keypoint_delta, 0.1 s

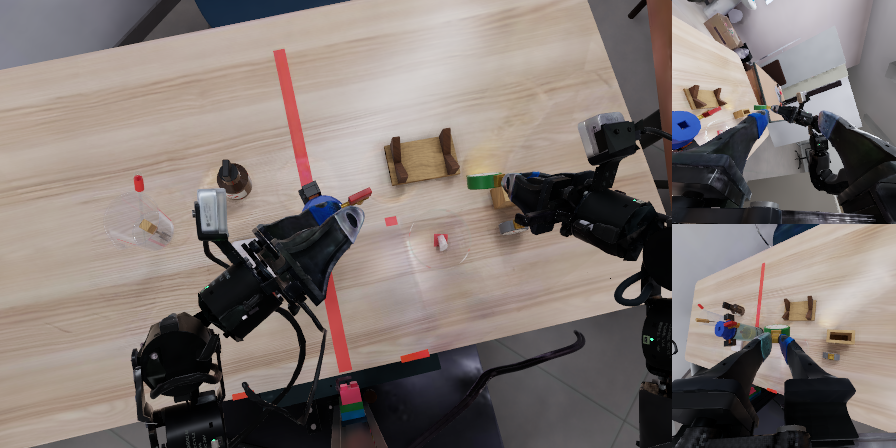R 207 565 174, -53 66 53, 85 45 28, 9. L 10 465 113, 75 -1 66, 27 -91 -32, 62. Camera 779, 1 98 21, 100 -1 0

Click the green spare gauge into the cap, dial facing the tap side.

R477487475477452516458450514 L507512469469448503477449529
